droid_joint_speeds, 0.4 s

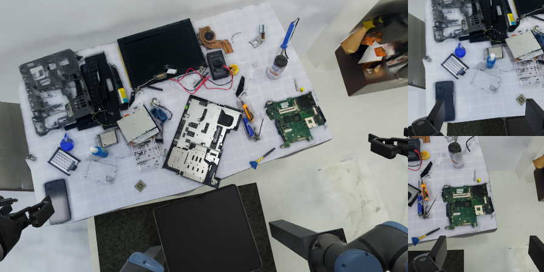R joints -73 -53 -113 -76 81 15, 371 -455 424, 49 -2 -87, -2 -100 1, 88. L joints -46 -54 -110 -85 71 41, 375 447 430, 47 1 -88, -1 -100 -2, 88. Camera 322 30 1111, 19 -4 -98, -19 -98 0

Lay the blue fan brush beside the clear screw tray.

[0.00, 0.00, 0.00, 0.00, 0.00, 0.00, 0.00, -0.32, 0.03, -0.16, 0.20, 0.17, -0.46, 0.00]
